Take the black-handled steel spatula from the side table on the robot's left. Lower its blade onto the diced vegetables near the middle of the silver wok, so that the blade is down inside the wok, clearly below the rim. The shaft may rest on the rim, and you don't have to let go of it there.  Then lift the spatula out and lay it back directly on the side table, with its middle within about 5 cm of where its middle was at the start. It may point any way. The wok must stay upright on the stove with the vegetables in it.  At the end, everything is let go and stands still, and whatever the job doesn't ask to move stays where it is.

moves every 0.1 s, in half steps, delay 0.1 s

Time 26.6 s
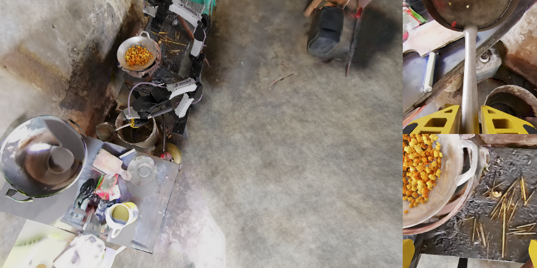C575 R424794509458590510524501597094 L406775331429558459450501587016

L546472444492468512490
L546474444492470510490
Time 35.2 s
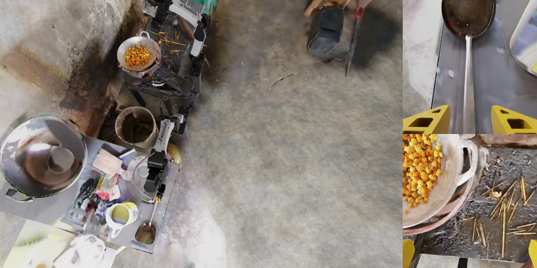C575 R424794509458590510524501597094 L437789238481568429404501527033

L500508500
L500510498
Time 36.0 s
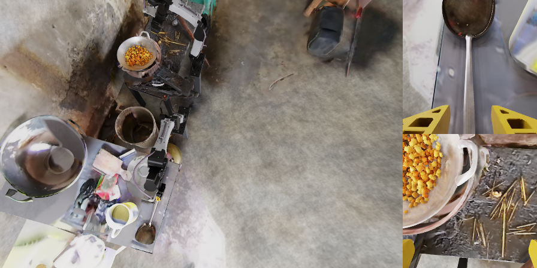C575 R424794509458590510524501597094 L438789238481568430404501527033

L500504498
L500504498
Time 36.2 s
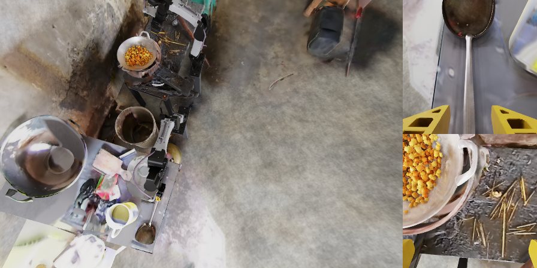C575 R424794509458590510524501597094 L438789238481568430404501527033

L500504498
L500504498
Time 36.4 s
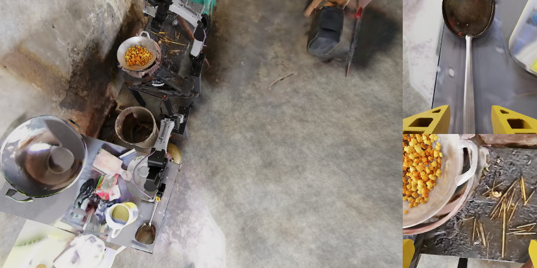C575 R424794509458590510524501597094 L438789238481568430404501527033

L500504498
L500504498
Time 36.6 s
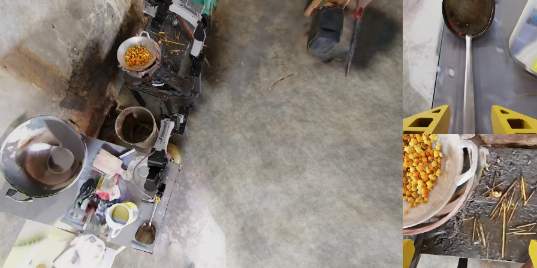C575 R424794509458590510524501597094 L438789238481568430404501527033

L500504498
L500504498
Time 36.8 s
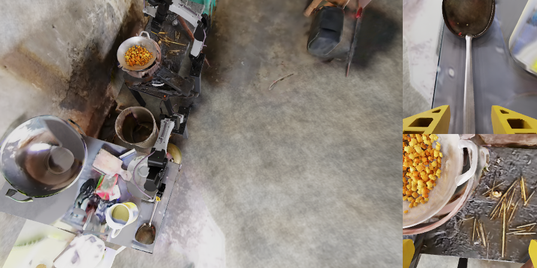C575 R424794509458590510524501597094 L438789238481568430404501527033

done
